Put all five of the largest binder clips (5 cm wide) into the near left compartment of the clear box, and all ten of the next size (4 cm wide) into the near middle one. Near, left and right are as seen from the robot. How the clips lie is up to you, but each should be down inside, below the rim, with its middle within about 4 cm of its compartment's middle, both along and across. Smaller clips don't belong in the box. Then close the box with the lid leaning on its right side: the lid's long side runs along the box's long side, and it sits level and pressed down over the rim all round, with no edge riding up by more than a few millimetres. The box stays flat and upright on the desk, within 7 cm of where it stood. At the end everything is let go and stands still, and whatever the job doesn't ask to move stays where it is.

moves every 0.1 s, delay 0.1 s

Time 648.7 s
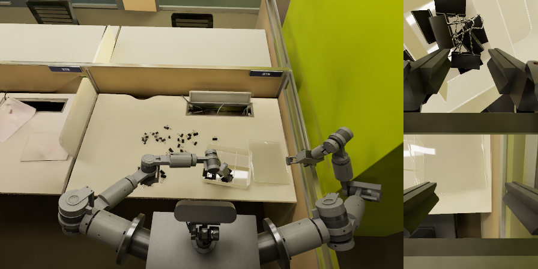C557 R627794390497597524600505491075e670765345 L539849394529596503577478440045e442751373

L500490501
L500480501
L497472502
L493468502500501501500
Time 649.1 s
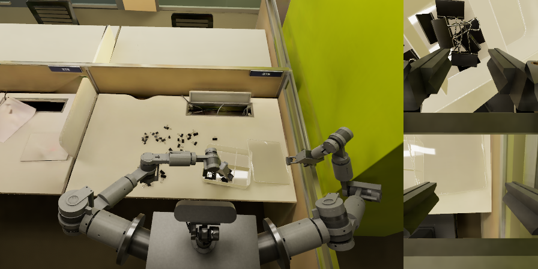C557 R627794390497597524600505491075e670765345 L539842394529596503577478440045e439749376

L476479503501506502500
L460492504501510502500
L446499505501512503500
L437502508502513504500
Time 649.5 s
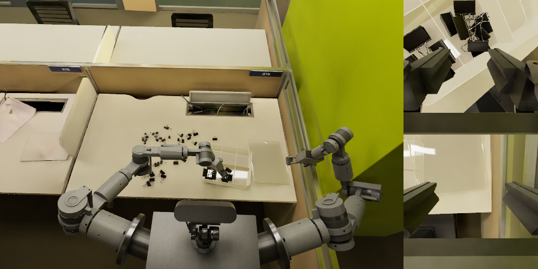C557 R627794390497597524600505491075e670765345 L523836396526596501569482430045e426746383

L434502508502514504500
L434502507501514504500
L435502507501514504500
L434502507502514505500
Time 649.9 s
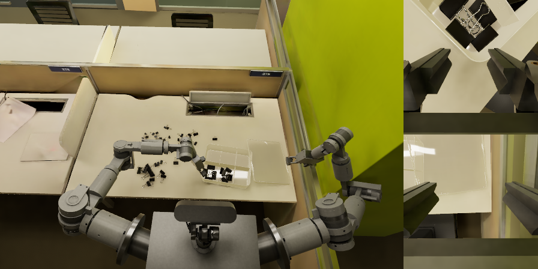C557 R627794390497597524600505491075e670765345 L496837400520598498551488415045e404747389

L434502507502514505504
L435503506502514504500e451503496
L434503507502514504505e451504492
L434504505501514504500
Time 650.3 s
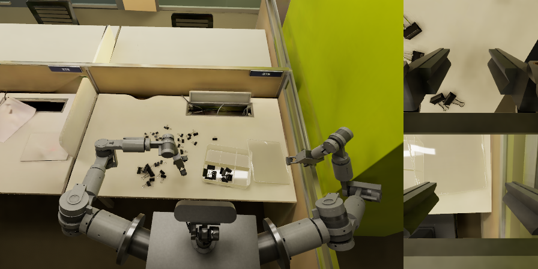C557 R627794390497597524600505491075e670765345 L468838403513599497531493405047e384746389

L434503506501514504500
L434502507502514504500
L435502506502513505500
L435502506502513505500
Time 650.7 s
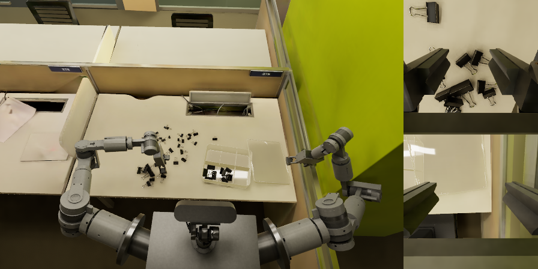C557 R627794390497597524600505491075e670765345 L441838407507600499509498400048e364743385

L436502506501514504505e459496481
L438502505501514504505e461497479
L448506504501510503505
L461508503501507502500
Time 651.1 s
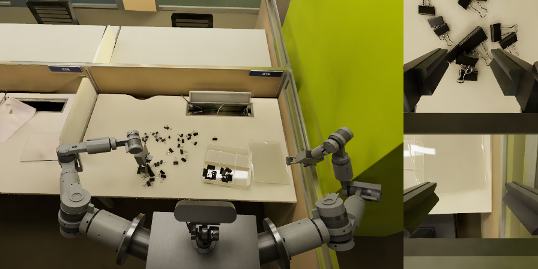C557 R627794390497597524600505491075e670765345 L415840410501600499488499401052e349741379

L476512502501503502500
L490515501
L497509500
L499502500
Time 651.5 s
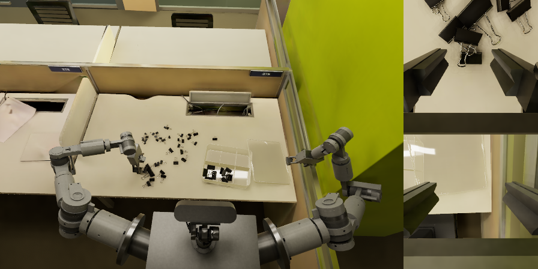C557 R627794390497597524600505491075e670765345 L409845410500600500485500401052e345741376

hold
hold
L501509501
L502518502499500499500
L501521501
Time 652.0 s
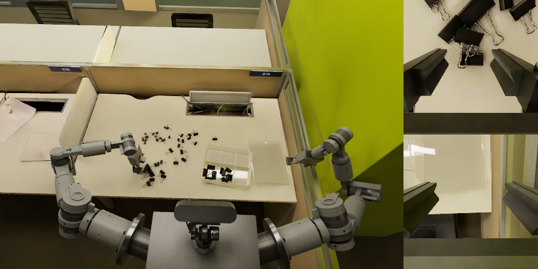C557 R627794390497597524600505491075e670765345 L410848412500600500485500401052e346742376

L500522499
L503518499
L506512499
L510505499
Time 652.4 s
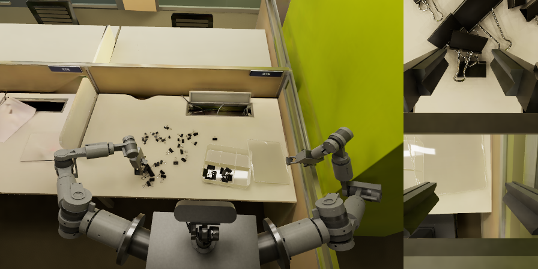C557 R627794390497597524600505491075e670765345 L411855411501600500485500401052e348746376

L513501498
L508500499500500500476
L502501500500500500476
L500501499500500500483
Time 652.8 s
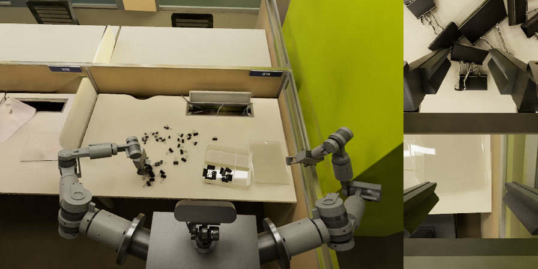C557 R627794390497597524600505491075e670765345 L415856411501600500485500401043e350747377

L500500499500500500487
L499500500500500500487
L499500499500500500487
L500500499
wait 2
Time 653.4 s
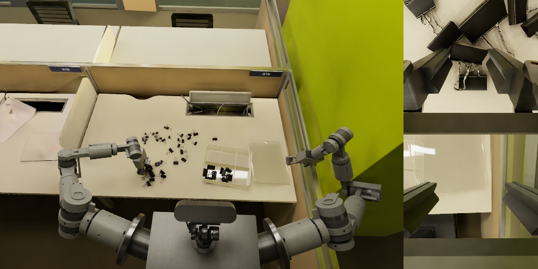C557 R627794390497597524600505491075e670765345 L415856411501600500485500401043e350746377

hold
L500491500
L500482501
L499474500
L500467501
L500473501
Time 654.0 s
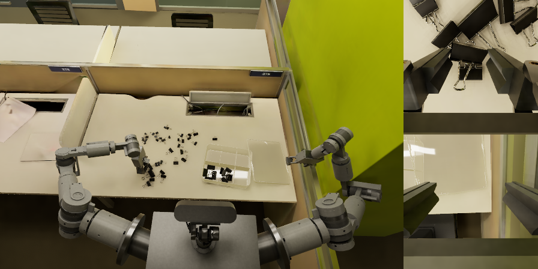C557 R627794390497597524600505491075e670765345 L414846410500600500485500401043e349743378

L500480501
L500490501
L500498501
hold
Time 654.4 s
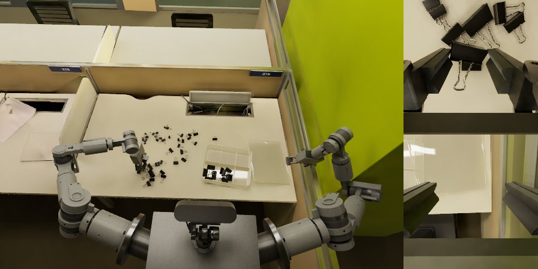C557 R627794390497597524600505491075e670765345 L414841411501600500485500401043e348740378

hold
L510498498501497499490
L519497496501493499490
L537495493502487499490
L551493491503482498490
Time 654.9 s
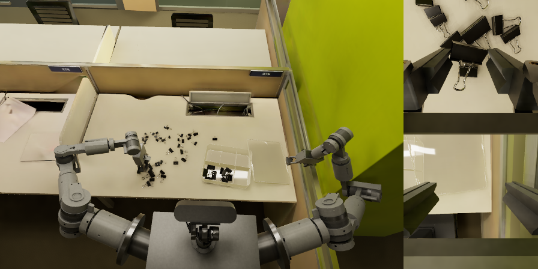C557 R627794390497597524600505491075e670765345 L422840408501600501499501400043e353743380

L558492489504481497490
L562492488504480497490
L563492488504480497490e550525509
L562492489504480497490e554525505
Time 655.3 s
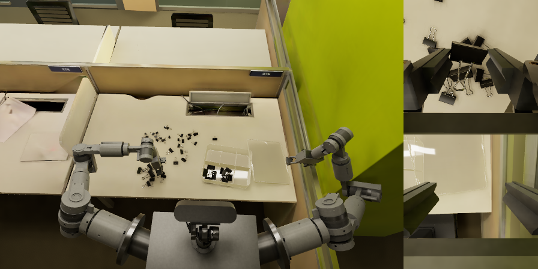C557 R627794390497597524600505491075e670765345 L448836403505600509531507405043e370749384

L565493487504480496490
L565494487504480496490
L564496487504481495490
L564497487505482492490
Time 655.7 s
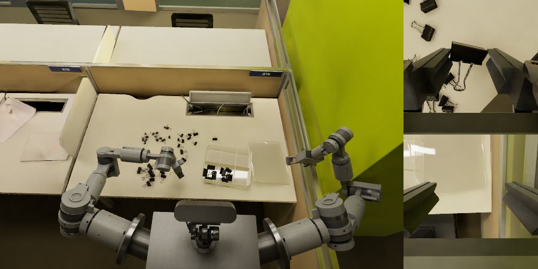C557 R627794390497597524600505491075e670765345 L475834396507598516561508421043e394758383

L564499487506482491490e551522484
L564500487507482492490e554521480
L563500487506482492490
L564500486506482491490
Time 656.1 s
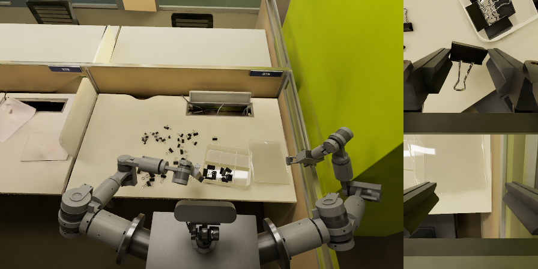C557 R627794390497597524600505491075e670765345 L501833391514595528582505443043e417764375

L562500487506481491490
L564500486506482492490
L556500488505484493490
L548499490505487494490
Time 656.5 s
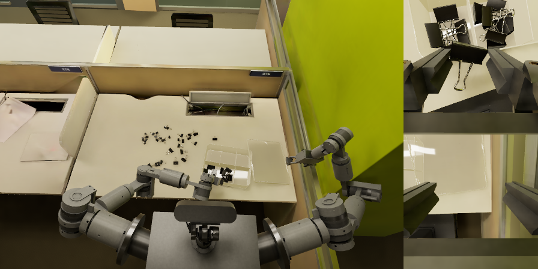C557 R627794390497597524600505491075e670765345 L526834384516591539595497469043e438764365

L534500492504491496490e533482490
L522500494502494497490e523465511
L510498500
L503497502
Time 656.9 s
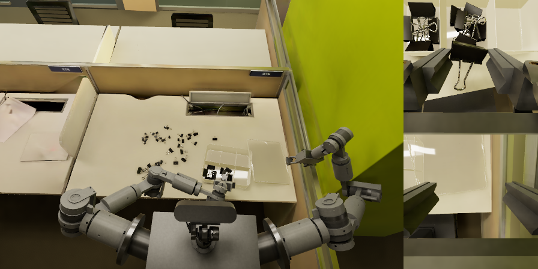C557 R627794390497597524600505491075e670765345 L537834381516588544597493478043e450758362

hold
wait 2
L502501510498501498507
L503501519495502497500
L505501533491503495500
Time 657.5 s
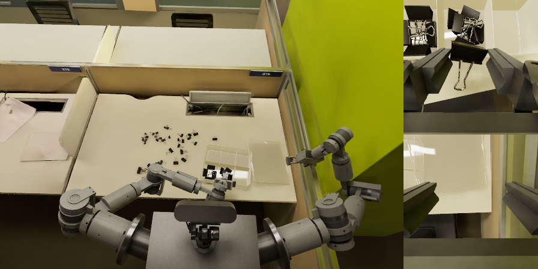C557 R627794390497597524600505491075e670765345 L537834385518589541597491476043e448755365

L508501544488505493500e479484526
L507501546487504493500e483482523
L507501543488503492500
L505506530492502494500
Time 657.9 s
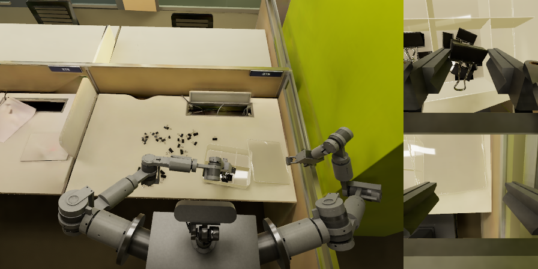C557 R627794390497597524600505491075e670765345 L541835404529593522593477472043e442751372

L503512518496500497500
L502522507
L500529501e507504493
L501525499e508502494
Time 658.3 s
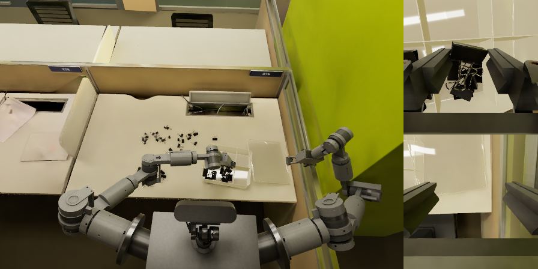C557 R627794390497597524600505491075e670765345 L543843409532593518592473473043e443751372

L502519500
L502510500500500500514
L501502499500500500508
L500501500500500500505
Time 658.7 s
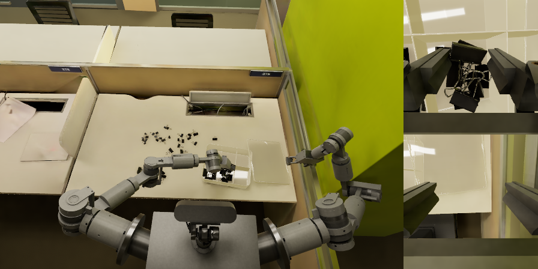C557 R627794390497597524600505491075e670765345 L543848409532593518593473473052e445752370

L500500500e501495502
Le501495502
hold
hold
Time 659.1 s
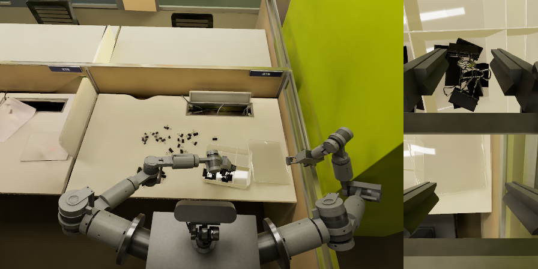C557 R627794390497597524600505491075e670765345 L543848408532593518592473473051e445751370

hold
hold
L499490500
L499480500
L495473501500501501500
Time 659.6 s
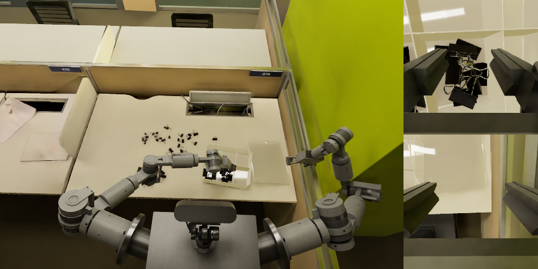C557 R627794390497597524600505491075e670765345 L543845408532593518592474473051e443750373

L491469500
L473480501501507502500
L457493500501513503500
L444500500500516505500
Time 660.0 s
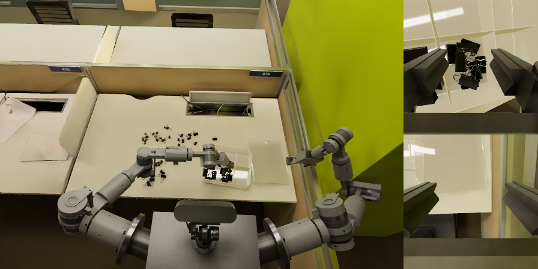C557 R627794390497597524600505491075e670765345 L533835409531594516590476462051e431746381

L436502500501518506500e443498520
L434502500501518505500
L432503501501518505500
L432503500500517506500
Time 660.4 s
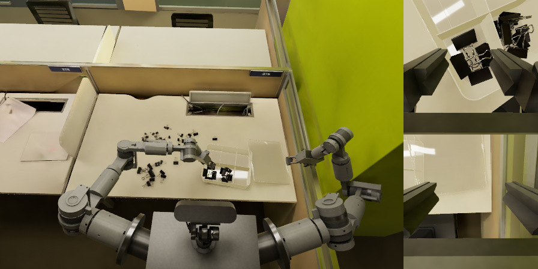C557 R627794390497597524600505491075e670765345 L506836409527596509576484437051e409746388

L434503499500518506500
L434503500501518505500e449502498
L433503499501517505500e450502495
L433503499501517506500
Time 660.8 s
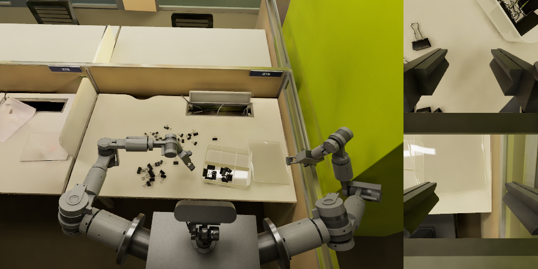C557 R627794390497597524600505491075e670765345 L477838410521598504555492417051e387744390

L433503499501518506500
L433503499500518506500
L433502499500518506500
L434502499501518505500e457497484
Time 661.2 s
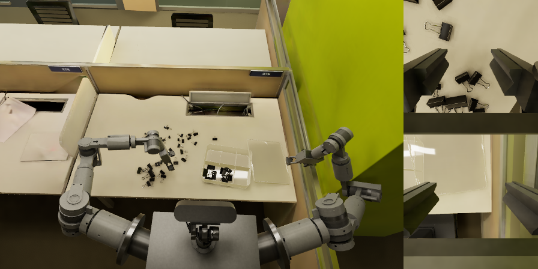C557 R627794390497597524600505491075e670765345 L450838411513599501529497404051e367741387

L434502499501517505500e458499482
L433504497500517506500
L434503497500518506500
L440502498501516505500
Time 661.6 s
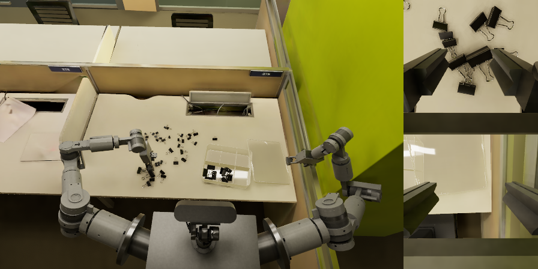C557 R627794390497597524600505491075e670765345 L419839411504600500497500400051e350738380

L446503498501514505500
L462513499500509503500
L477522499500504501500e490510489
L490522498e498514493
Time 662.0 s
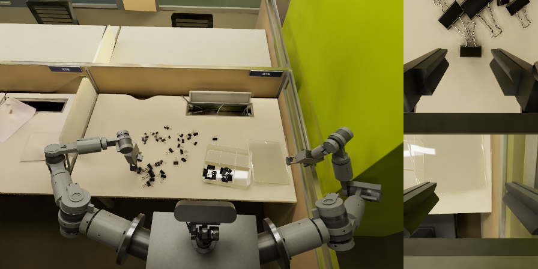C557 R627794390497597524600505491075e670765345 L405844411500600500485500401051e342736376

L497521497
L500511499
L500503498
hold
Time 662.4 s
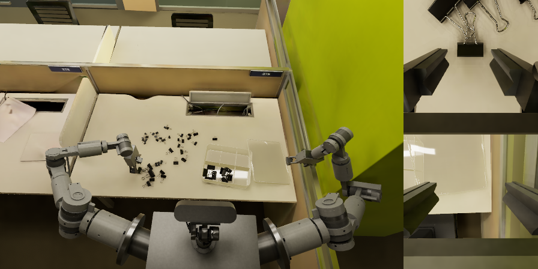C557 R627794390497597524600505491075e670765345 L404849411501600501485501401051e342740374

hold
L500507499499497500500
L500513499499495500500
L501517499
L501519499
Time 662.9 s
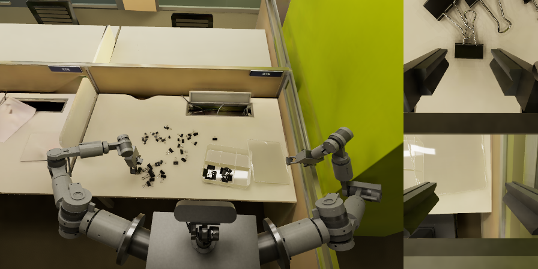C557 R627794390497597524600505491075e670765345 L404853411501600500489500401051e343742374

L500516498
L500513499
L500507499500500500478
L500502499500500500478
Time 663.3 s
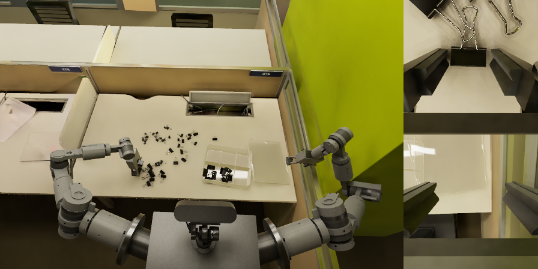C557 R627794390497597524600505491075e670765345 L404859411500600500489500401044e344744374

L500501500500500500486
L500501499500500500490
L500500499500500500490
L500500499500500500490
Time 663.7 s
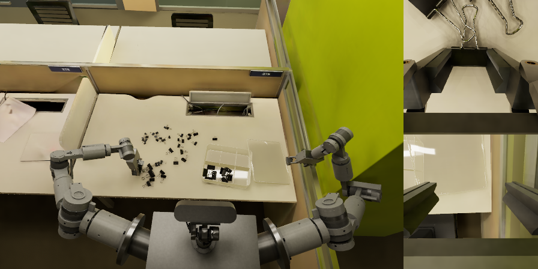C557 R627794390497597524600505491075e670765345 L404859411501600500489500401039e344744374

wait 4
L500490500
L500480500
L500468501
L500459501
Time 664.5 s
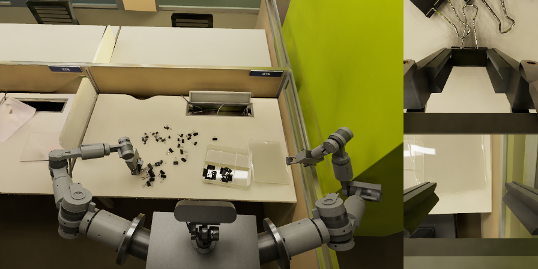C557 R627794390497597524600505491075e670765345 L404852410500600500489500401039e342741374

L500466501
L500477501
L500488501
L500497501
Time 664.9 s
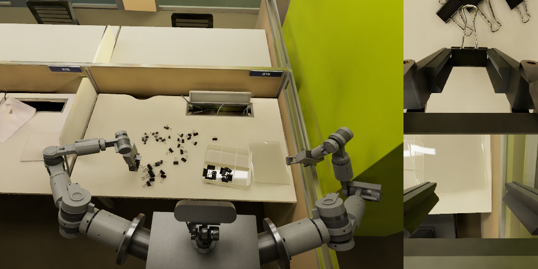C557 R627794390497597524600505491075e670765345 L404841411500600500489500401039e341737375

hold
hold
L511498500
L522497500
L541494500501502498490
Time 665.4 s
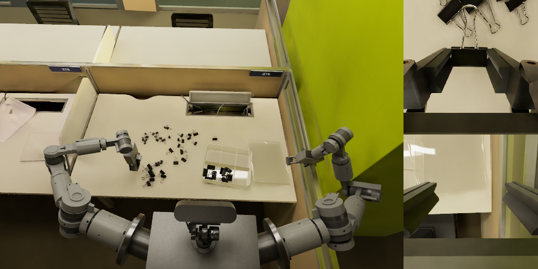C557 R627794390497597524600505491075e670765345 L409840410500600500489500401039e345737377

L556492500502502497490
L564491500503502497490
L566491500503502497490
L567492500502503497490e547516516
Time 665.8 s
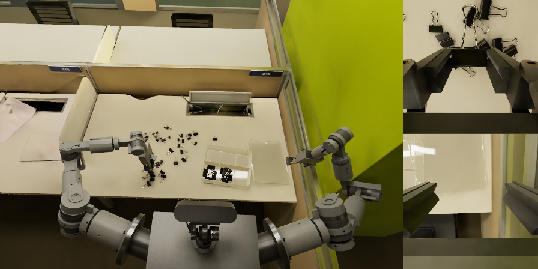C557 R627794390497597524600505491075e670765345 L435836409505600503487504401039e359741384

L568492499502503497490e549516514
L569494499503502496490
L568495499504502495490
L568497499504502495490
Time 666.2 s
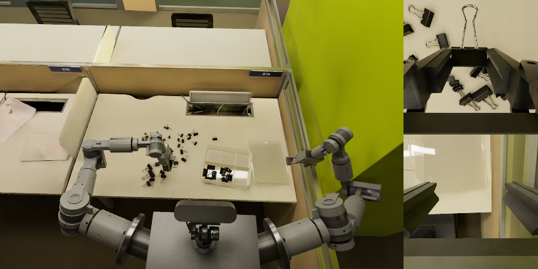C557 R627794390497597524600505491075e670765345 L463834408511599507485508401039e380746388

L569499499504503495490
L569500499504503494490e548513498
L567500499505502494490e547513495
L568501498505502494490
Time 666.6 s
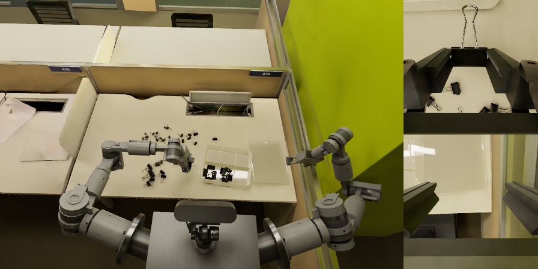C557 R627794390497597524600505491075e670765345 L492834407519597513484516403039e400749388

L568499499504503494490
L561500498504502495490
L554500498504502496490
L538500499502501497490
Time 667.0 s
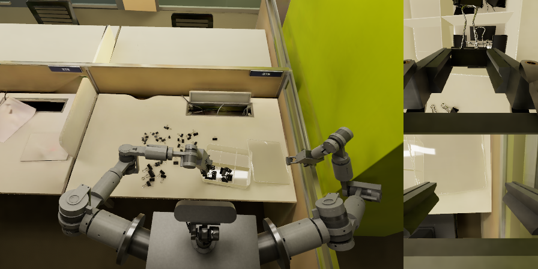C557 R627794390497597524600505491075e670765345 L518834405527595518482523404039e417751384

L524499499501501498490e517504493
L511500500
L503500500
hold
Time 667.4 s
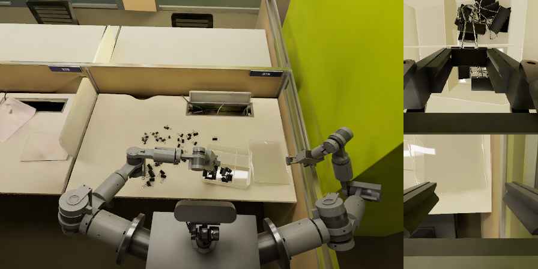C557 R627794390497597524600505491075e670765345 L524834405529594519482524405039e426751382

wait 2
L508500501501501502507
L516501501502502505500
L524502501502504508500
L528504500502505509500
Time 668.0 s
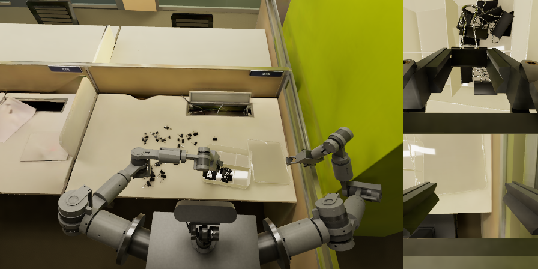C557 R627794390497597524600505491075e670765345 L530835406523595520477525406040e434749378

L520510499502502505500
L511517499
L503524499
L501527498e506505493
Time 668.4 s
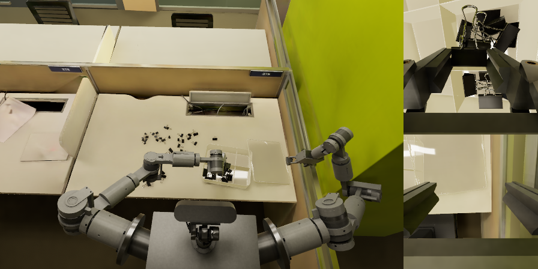C557 R627794390497597524600505491075e670765345 L535842406519596521474526407040e446747372

L498523500e504502496
L497515501
L499508500500500500514
L500502500500500500507
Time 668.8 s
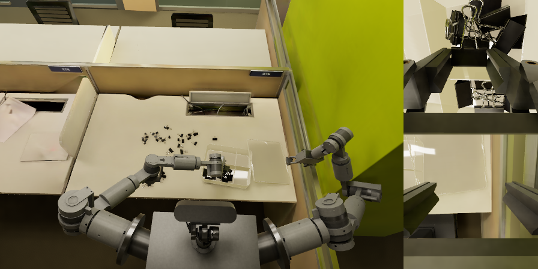C557 R627794390497597524600505491075e670765345 L535849406519596522474526407042e447749371

L500500500500500500505
hold
hold
hold
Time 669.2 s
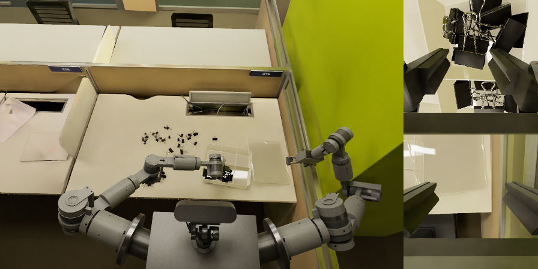C557 R627794390497597524600505491075e670765345 L535849406519596522474526407048e446748371

L500489500
L501479499
L497471500
L493467502
L475479504498495501500
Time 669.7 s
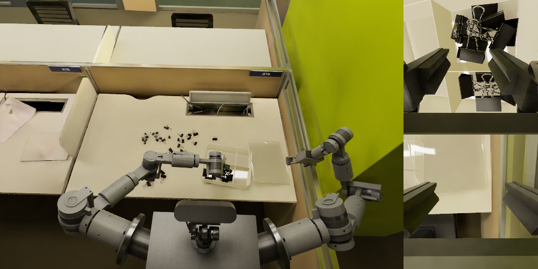C557 R627794390497597524600505491075e670765345 L534838405519596522473526407048e442745376

L458492504496489501500e465495521
L445499505496486501500e453501522
L437501506496485501500
L432503507495484501500
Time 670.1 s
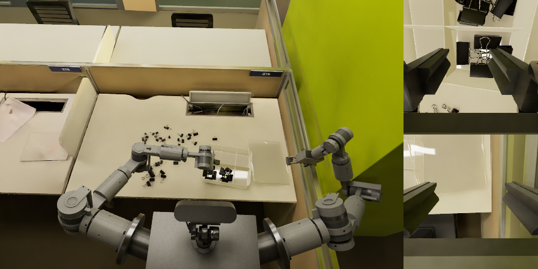C557 R627794390497597524600505491075e670765345 L512836408513597518493519402048e426744384

L432503507495483501500
L433503507495483501500
L433503507495484501500
L433503506495484501500e447513496
